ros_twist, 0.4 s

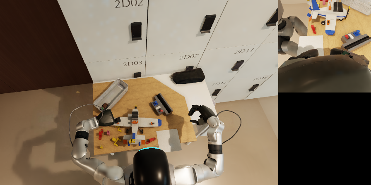R 285 -255 196, -1 77 -64, 100 1 -1, 23, tips -29 68 130, -28 98 125, -56 43 54. L 320 178 117, 27 -9 -96, 8 -99 12, 36, tips 8 62 131, 5 104 133, 43 42 58. Camera -32 39 1115, 47 -3 -88, -7 -100 0

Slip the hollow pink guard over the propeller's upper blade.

right_twist: {linear: {x: 0.000, y: 0.000, z: 0.000}, angular: {x: 0.00, y: 0.00, z: 0.00}}
right_gripper: {position: 0.029}
right_thumb: {thumb_x: 0.000, thumb_y: 0.000, thumb_z: 0.000}
right_index: {index_x: 0.000, index_y: 0.000, index_z: 0.000}
right_middle: {middle_x: 0.000, middle_y: 0.000, middle_z: 0.000}
left_twist: {linear: {x: -0.022, y: 0.019, z: -0.003}, angular: {x: 0.15, y: -0.10, z: -0.26}}
left_gripper: {position: 0.033}
left_thumb: {thumb_x: 0.000, thumb_y: 0.000, thumb_z: 0.000}
left_index: {index_x: 0.000, index_y: 0.000, index_z: 0.000}
left_middle: {middle_x: 0.000, middle_y: 0.000, middle_z: 0.000}
